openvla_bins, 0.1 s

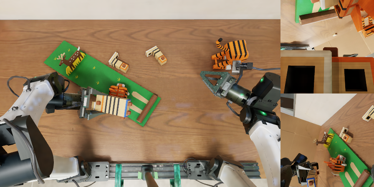R 222 -56 600, -76 -52 39, 40 10 91, 91. L -133 37 652, 89 9 44, 14 -99 -8, 63. Camera 784, 0 -33 -95

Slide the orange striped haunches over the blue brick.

148 122 132 130 130 143 254 128 128 128 127 128 128 63
